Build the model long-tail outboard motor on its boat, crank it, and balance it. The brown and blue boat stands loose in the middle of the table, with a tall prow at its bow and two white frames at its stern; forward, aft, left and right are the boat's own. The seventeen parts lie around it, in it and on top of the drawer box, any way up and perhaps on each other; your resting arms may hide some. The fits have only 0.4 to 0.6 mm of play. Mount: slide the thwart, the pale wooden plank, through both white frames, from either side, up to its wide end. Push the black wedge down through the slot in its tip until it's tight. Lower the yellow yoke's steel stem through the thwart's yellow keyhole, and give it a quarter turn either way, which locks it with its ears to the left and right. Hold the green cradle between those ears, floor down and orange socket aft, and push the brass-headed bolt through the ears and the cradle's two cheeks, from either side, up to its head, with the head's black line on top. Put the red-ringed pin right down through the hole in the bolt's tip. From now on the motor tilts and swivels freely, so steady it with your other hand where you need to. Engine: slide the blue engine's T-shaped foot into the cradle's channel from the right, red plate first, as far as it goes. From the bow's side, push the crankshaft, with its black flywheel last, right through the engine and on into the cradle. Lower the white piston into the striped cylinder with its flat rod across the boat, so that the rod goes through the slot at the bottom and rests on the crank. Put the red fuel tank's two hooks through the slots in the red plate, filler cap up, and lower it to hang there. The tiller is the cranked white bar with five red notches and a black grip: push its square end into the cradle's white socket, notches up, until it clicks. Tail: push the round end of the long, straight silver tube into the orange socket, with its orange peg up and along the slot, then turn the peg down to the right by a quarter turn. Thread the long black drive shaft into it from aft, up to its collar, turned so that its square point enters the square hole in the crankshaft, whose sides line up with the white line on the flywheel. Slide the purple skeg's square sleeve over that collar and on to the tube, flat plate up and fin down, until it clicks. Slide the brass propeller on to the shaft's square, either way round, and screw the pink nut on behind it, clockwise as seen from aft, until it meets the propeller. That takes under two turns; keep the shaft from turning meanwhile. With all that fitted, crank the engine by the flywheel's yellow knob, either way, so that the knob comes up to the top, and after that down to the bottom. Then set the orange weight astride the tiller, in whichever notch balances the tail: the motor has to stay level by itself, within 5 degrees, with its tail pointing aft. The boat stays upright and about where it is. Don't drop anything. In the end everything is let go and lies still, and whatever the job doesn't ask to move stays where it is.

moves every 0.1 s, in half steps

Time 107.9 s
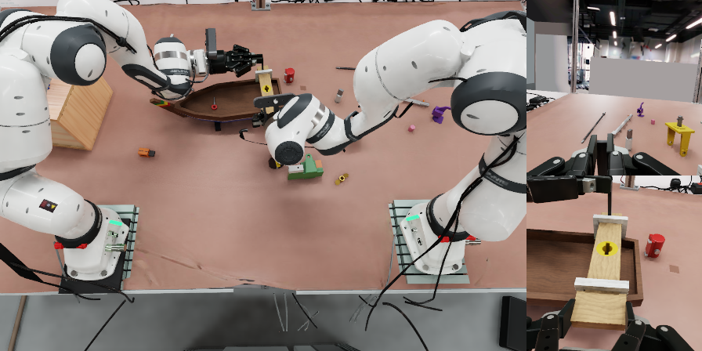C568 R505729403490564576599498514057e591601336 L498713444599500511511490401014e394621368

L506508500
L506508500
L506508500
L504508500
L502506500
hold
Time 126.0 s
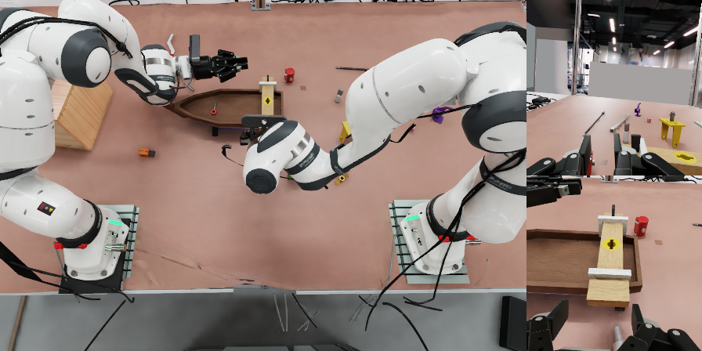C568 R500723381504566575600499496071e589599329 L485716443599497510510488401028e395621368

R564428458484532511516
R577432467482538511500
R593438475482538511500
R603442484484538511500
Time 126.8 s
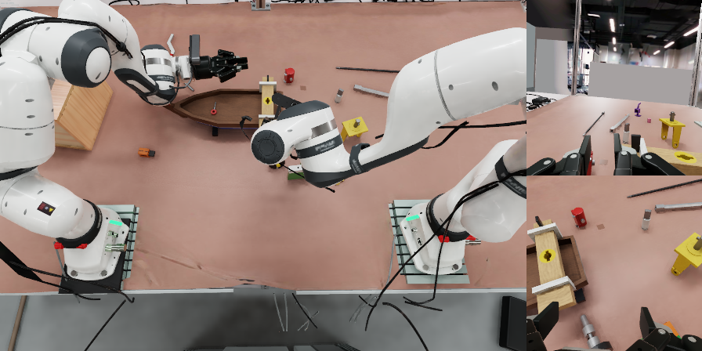C568 R521710375522579557590506456088e606590320 L485716443599496510510488401028e395621368

R594468501492528508500
R600468506492532508500
R596470507492530508500
R600474512494532508500
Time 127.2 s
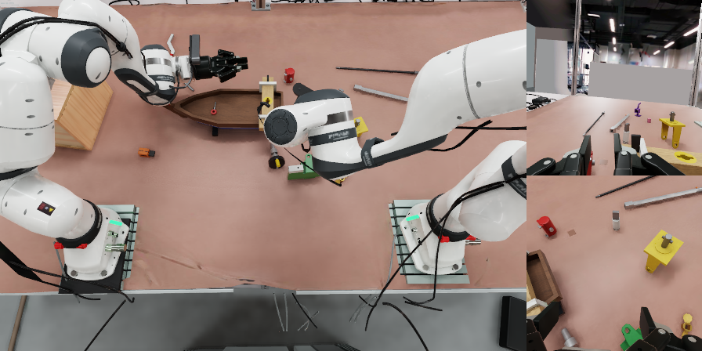C568 R534707375529582549581505442088e613587316 L485716443599496510510488401028e395621368

R604478514494534508500
R596482513494530508500
R595488517494534508500
R595494519494536506500
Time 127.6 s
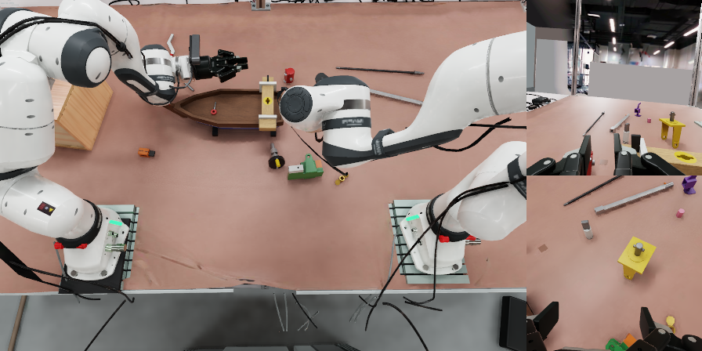C568 R545707378535584541571504430088e618586314 L485716443599496510510488401028e395621368

R581496517496532506500
R579506521496536506500
R579516525496540504500
R563512520496534504500
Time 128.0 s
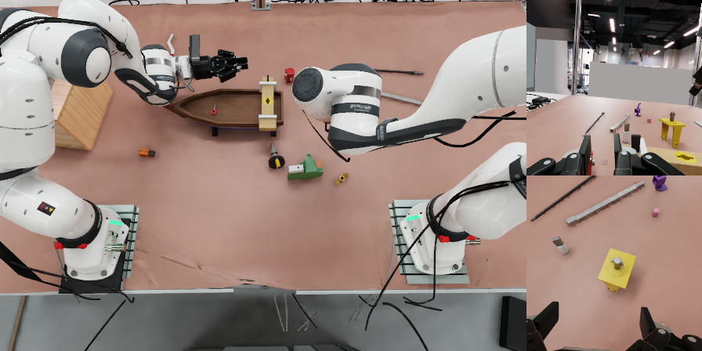C568 R557709382541586531557502418088e620586314 L485716443599496510510488401028e395621368

R553524524496534504500
R541534525496534502500
R533540523496534502500
R525544521496526500500
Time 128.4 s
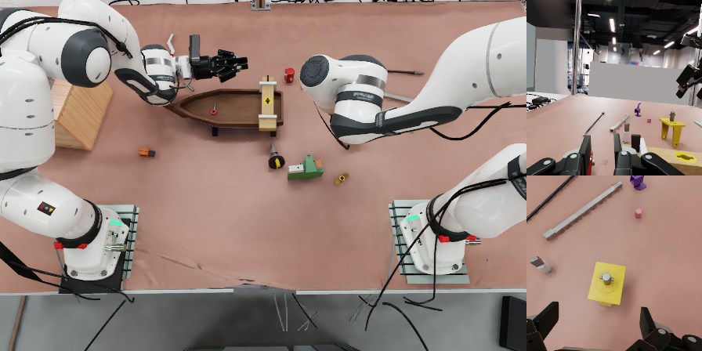C568 R566713386546586522541501409088e619586317 L485716443599496510510488401028e395621368

R515542517496518502500
R505534516498512502500
R497528516500508504500
R495522516500506504500
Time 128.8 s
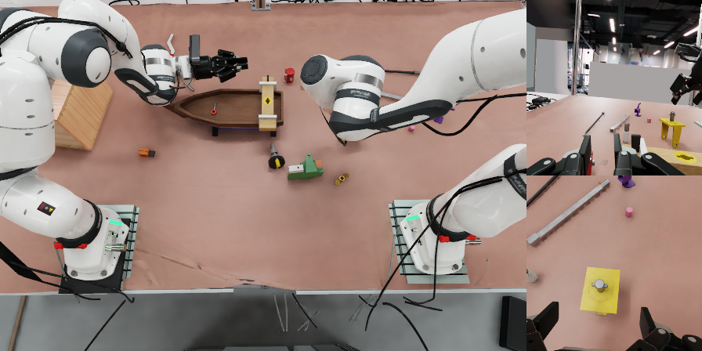C568 R570719386549586517535499406088e617587321 L485716443599496510510488401028e395621368

R495520516502504506500
R495518518
R497518518
R499518518502502504500
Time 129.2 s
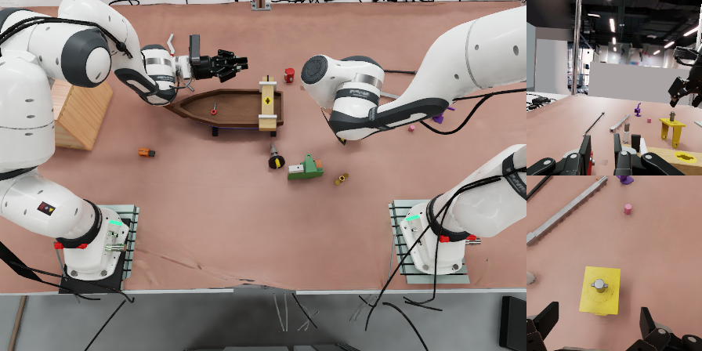C568 R570721387548586515533498406088e616587323 L485716443599496510510488401028e395621368

R499514516
R497510516
R493506516
R491504516
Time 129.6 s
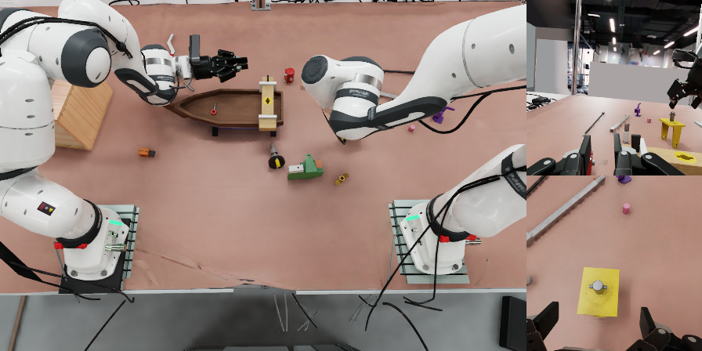C568 R571722387549586514532498405088e615588324 L485716443599496510510488401028e395621368

R491504516
R496502514
R498502512
R500500508
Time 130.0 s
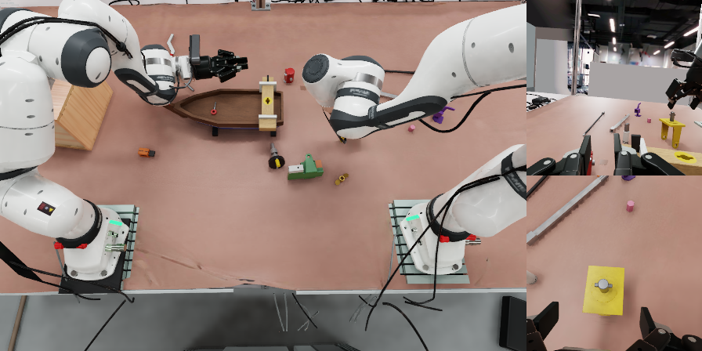C568 R570722389547587515532499405088e615588324 L485716443599496510510488401028e395621368

R500500504
hold
hold
hold
R508516502
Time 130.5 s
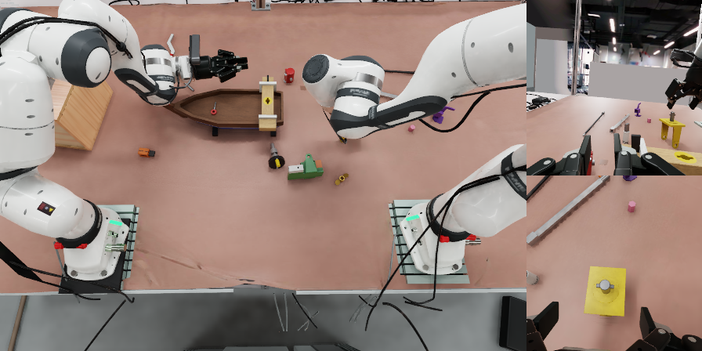C568 R570723389547587516533500405088e615588324 L485716443599496510510488401028e395621368

R518532505
R526544505
R532552503
R532552501
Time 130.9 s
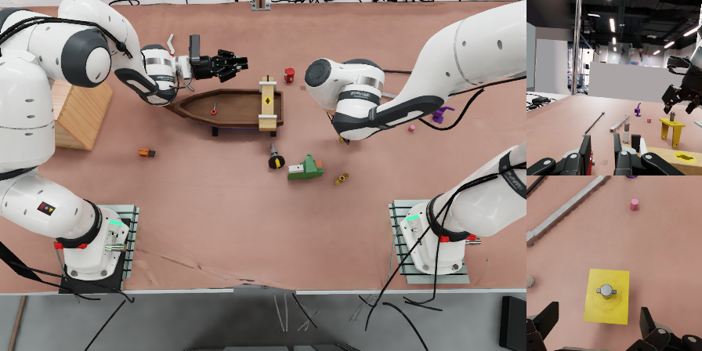C568 R573728391547587516533500406088e613589327 L485716443599496510510488401028e395621368

R530546501
R524534499
R520528497
R518522497
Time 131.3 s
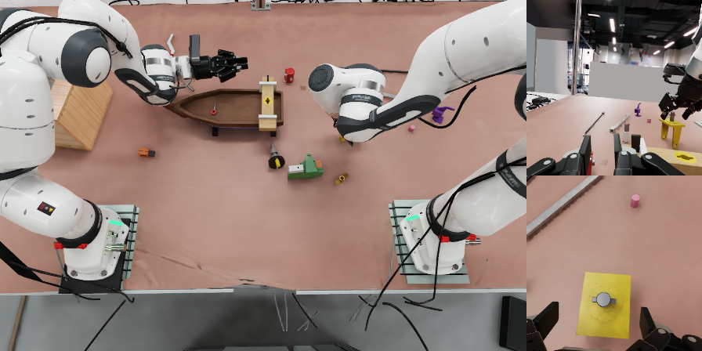C568 R575734392547587516533500405088e612590330 L485716443599496510510488401028e395621368

R516518497
R518518497
R516516497
R516516497
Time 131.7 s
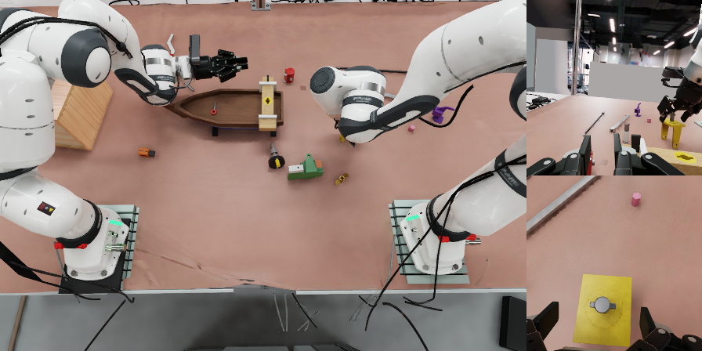C568 R576736392547587516533500405088e611590332 L485716443599496510510488401028e395621368

R516516497
R514514494
R512510494
R510504494
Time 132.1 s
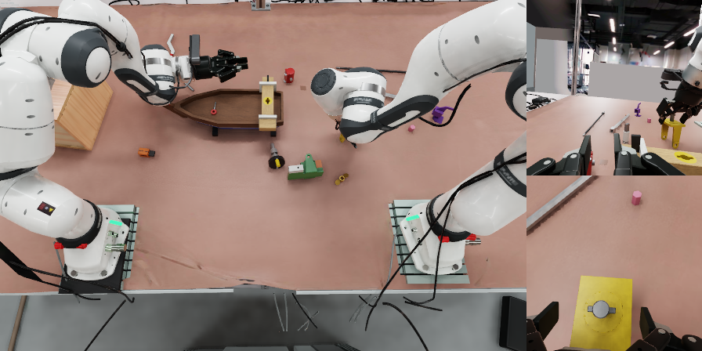C568 R577738393547587516533500405088e610591333 L485716443599496510510488401028e395621368

R508502494
R508500494
R508500494
R506498496
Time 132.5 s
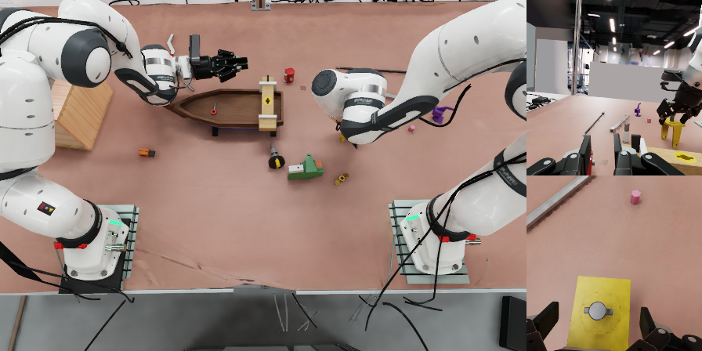C568 R578739392547587516533499405088e610591333 L485716443599496510510488401028e395621368

R504496496
R502494498
R502494500
R502494500
R502494500
R502494500
R502494500
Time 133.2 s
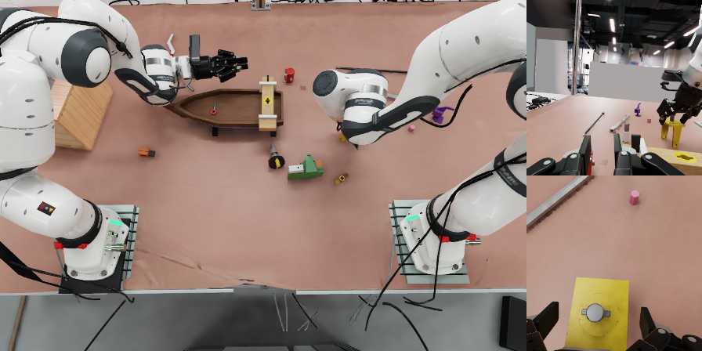C568 R578739392547587516533500405088e611591333 L485716443599496510510488401028e395621368

R502496500
hold
hold
hold
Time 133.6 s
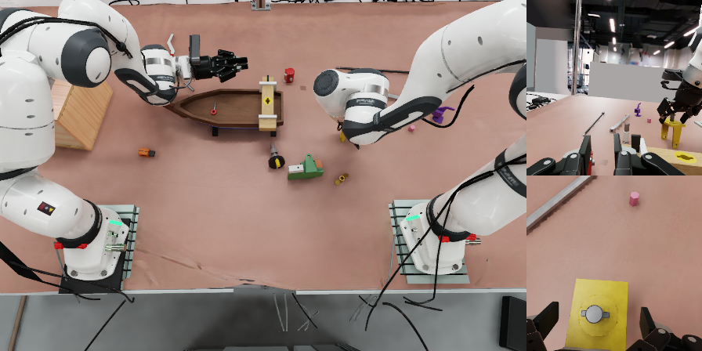C568 R579738392547587516532500405088e611590332 L485716443599496510510488401028e395621368

hold
R498502500500502500460
R498502500500502500460
R498502500500502500460
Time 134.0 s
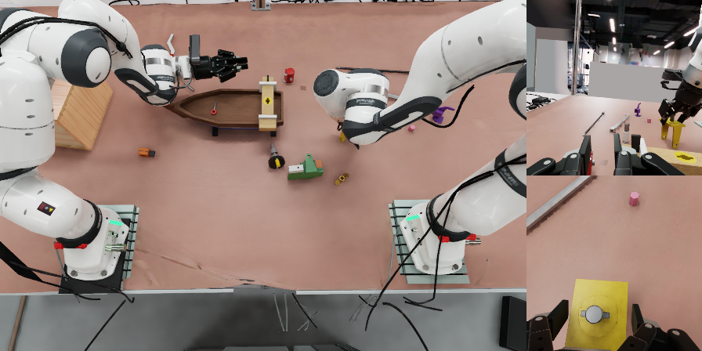C568 R579738392547587516532500405065e611590332 L485716443599496510510488401028e395621368

R498502500500502500460
R498502500500500500460
R498502500500500500460
R498502500500500500460
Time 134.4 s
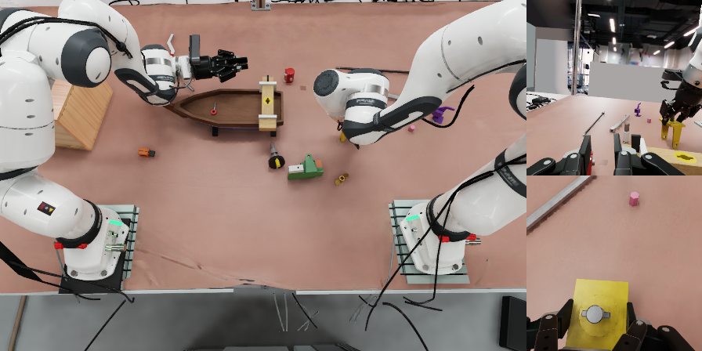C568 R579738392547587516532500405059e611590332 L485716443599496510510488401028e395621368

hold
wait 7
R498494500 L488474492504498514540
R498486500 L479448483509498526540
R498484500 L477440479511498528540
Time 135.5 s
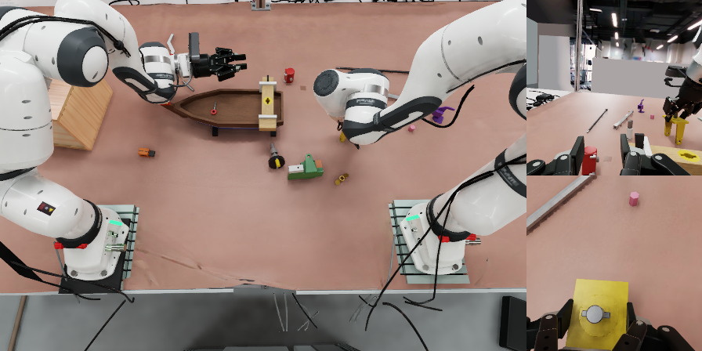C568 R579738392547587516532500405059e611590332 L484716444599500512512490401043e395619367

R498466500 L469416463515500537540
R498450500 L464406453517502543533
R496420500496500502490 L458398446518504549521
R496396498494502506490 L456390442518504549509
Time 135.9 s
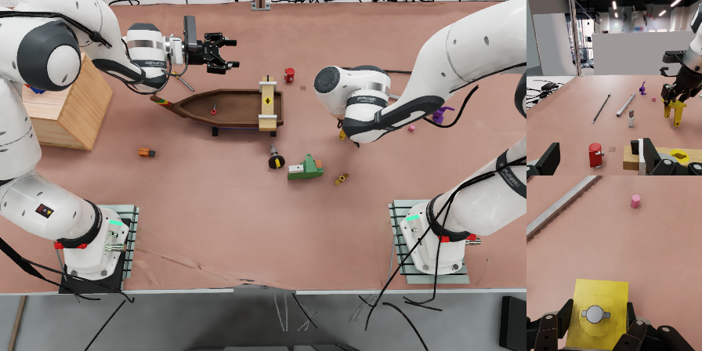C568 R578736393546587517532501405059e612590331 L481704442598518513513500401088e392605354

R488382500485502517490 L456386438518504549500
R480378501479502529490 L458386436520504549500
R476382505473502539490 L460386435520506547500
R474388507470502543490 L464384435522508547500
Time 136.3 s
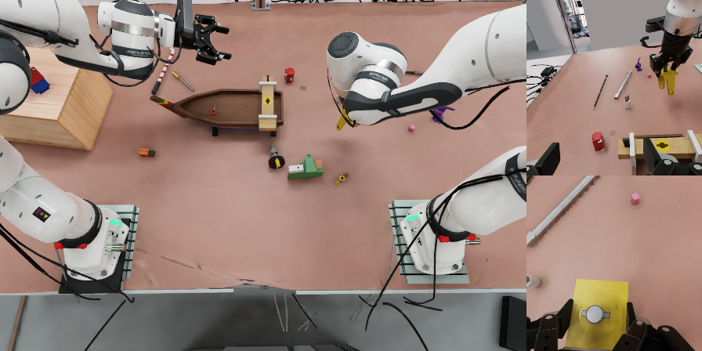C568 R574719394533594508530497405059e621586320 L475686434589543514509514401088e383591332

R466396509470502545490 L466380435522512545500
R456402506470502545490 L470378433524512545500
R450414504471502541490 L476386435523512537500
R448424502473500537490 L484396437523512531500
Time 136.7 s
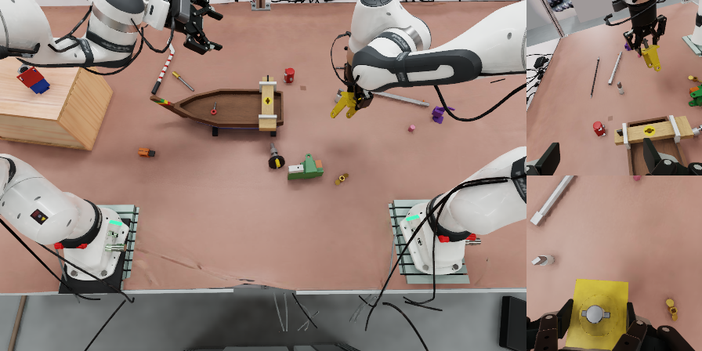C568 R568707397511599495528492404059e627585316 L471668426579560515499526403088e374586316

R448432502475498533490 L486408439521514527500
R446436500475498533490 L490418442523514525500
R444438500475498533490 L494420444523516523500
R440438502475498533490 L496418442525516521500
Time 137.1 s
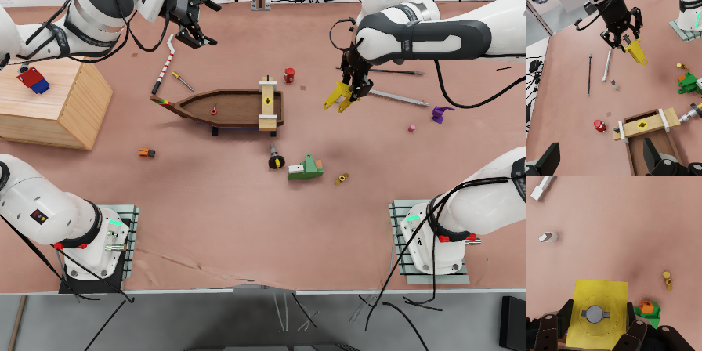C568 R562699398495599486528488405059e628585316 L471655417572567516488535407088e368585306

R454454500481498525490 L495442458517510515500
R448454502479496527490 L498444454520512511500
R438454502477496531490 L502446448524516511500
R434454504475496531490 L504446446526518511500
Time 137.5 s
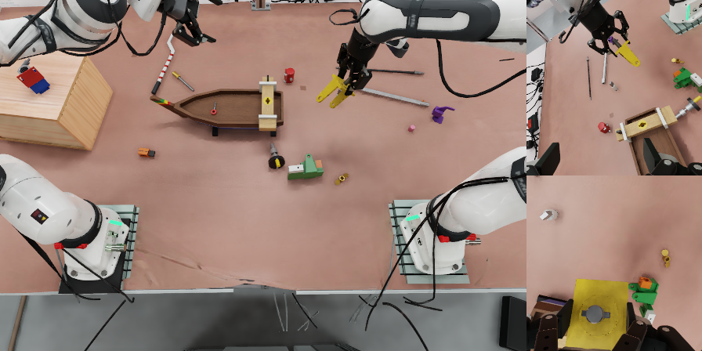C568 R556693399483596479529485405059e628585317 L473646411570569518480544412088e364585299

R424446511473498537490 L514446436534520507500
R413440515468498543490 L520450433540522505500
R430450512475496535490 L514466448534518505500
R425448515475496537490 L522486449536518503500
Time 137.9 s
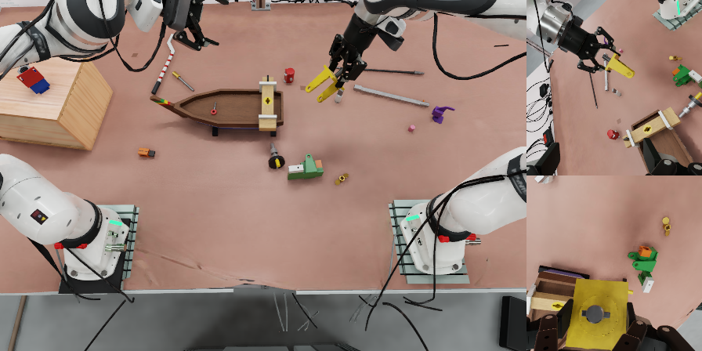C568 R548687401467589470530479407059e626586322 L477640402571567522472556422088e361586292

R417444515473496541490 L532498451542520503500
R405438513470496547490 L549520466538518501500
R403436517470498549490 L565536476532516499500
R425450515477496537490 L552530490520512499500
